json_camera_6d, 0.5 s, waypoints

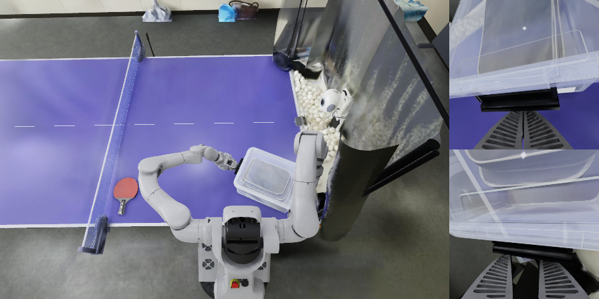R 502 273 1400, 8 79 60, 48 -56 68, 47. L 82 117 1531, 55 31 77, -38 92 -10, 0. Camera 1517, -2 -47 -88
{"right": {"position": [0.502, 0.273, 1.400], "rotation": [-0.876, -0.236, 0.420, 0.476, -0.562, 0.677], "gripper": 0.047}, "left": {"position": [0.082, 0.117, 1.531], "rotation": [0.740, 0.244, -0.627, -0.384, 0.918, -0.097], "gripper": 0.000}}

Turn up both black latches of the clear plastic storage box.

{"right": {"position": [0.490, 0.257, 1.385], "rotation": [-0.883, -0.245, 0.401, 0.466, -0.568, 0.679], "gripper": 0.048}, "left": {"position": [0.088, 0.117, 1.526], "rotation": [0.733, 0.239, -0.637, -0.382, 0.919, -0.095], "gripper": 0.000}}
